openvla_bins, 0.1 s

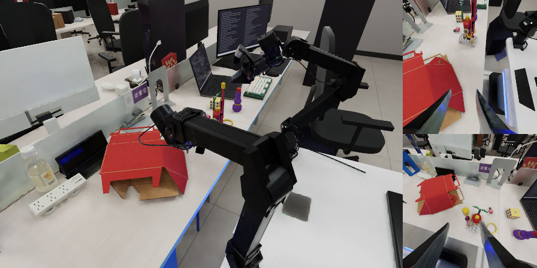R 132 -220 934, -80 36 48, 22 -57 79, 54. L -28 30 789, 22 12 97, 95 21 -24, 45. Camera 688, 0 -81 -59

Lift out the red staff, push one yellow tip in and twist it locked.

127 128 128 128 128 128 157 128 128 128 128 128 128 133
